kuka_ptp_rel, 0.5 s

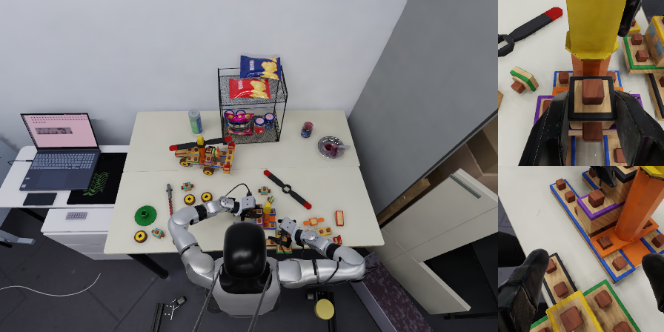R joints -6 -98 42 -32 58 -9 16, 204 -127 88, 40 71 -57, 87 -49 0, 70. L joints -80 47 -92 4 -67 0 -29, 281 -54 92, 2 -87 -50, -100 -1 -1, 31. Camera -157 8 1169, 53 -2 -85, -1 -100 2

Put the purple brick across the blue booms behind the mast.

R: GRIP(69.9)
L: PTP_REL {A1 0.03, A2 0.09, A3 -0.06, A4 0.04, A5 0.01, A6 -0.11, A7 -0.11}
L: GRIP(0.0)
